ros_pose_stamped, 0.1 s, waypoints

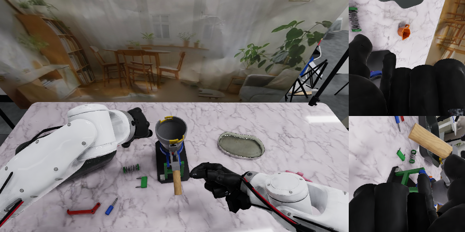R 344 -72 179, 12 98 13, -45 -6 89, 32, tips -20 -127 187, -5 -172 197, -24 -135 99, -2 -129 88, 10 -129 84. L 449 129 210, -3 31 -95, 89 -42 -17, 26, tips -15 138 198, -2 167 188, -23 135 90, -9 132 79, 7 126 76. Camera 96 -11 705, 68 0 -73, 0 -100 1
right_pose: {position: {x: 0.3441, y: -0.0716, z: 0.1795}, orientation: {x: -0.109, y: 0.650, z: 0.720, w: 0.216}}
right_gripper: {position: 0.0319}
right_thumb: {thumb_x: -0.0205, thumb_y: -0.1270, thumb_z: 0.1870}
right_index: {index_x: -0.0046, index_y: -0.1722, index_z: 0.1966}
right_middle: {middle_x: -0.0238, middle_y: -0.1348, middle_z: 0.0987}
right_ring: {ring_x: -0.0024, ring_y: -0.1291, ring_z: 0.0883}
right_little: {little_x: 0.0104, little_y: -0.1287, little_z: 0.0842}
left_pose: {position: {x: 0.4495, y: 0.1292, z: 0.2100}, orientation: {x: -0.841, y: -0.517, z: -0.069, w: 0.143}}
left_gripper: {position: 0.0262}
left_thumb: {thumb_x: -0.0147, thumb_y: 0.1378, thumb_z: 0.1978}
left_index: {index_x: -0.0017, index_y: 0.1670, index_z: 0.1882}
left_middle: {middle_x: -0.0226, middle_y: 0.1346, middle_z: 0.0897}
left_ring: {ring_x: -0.0095, ring_y: 0.1321, ring_z: 0.0792}
left_little: {little_x: 0.0068, little_y: 0.1259, little_z: 0.0758}

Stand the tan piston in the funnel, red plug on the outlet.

right_pose: {position: {x: 0.3441, y: -0.0713, z: 0.1797}, orientation: {x: -0.109, y: 0.649, z: 0.721, w: 0.217}}
right_gripper: {position: 0.0346}
right_thumb: {thumb_x: -0.0199, thumb_y: -0.1275, thumb_z: 0.1869}
right_index: {index_x: -0.0042, index_y: -0.1715, index_z: 0.1963}
right_ring: {ring_x: -0.0025, ring_y: -0.1292, ring_z: 0.0882}
left_pose: {position: {x: 0.4644, y: 0.1738, z: 0.1829}, orientation: {x: -0.815, y: -0.562, z: -0.051, w: 0.135}}
left_gripper: {position: 0.0243}
left_thumb: {thumb_x: -0.0148, thumb_y: 0.1377, thumb_z: 0.1979}
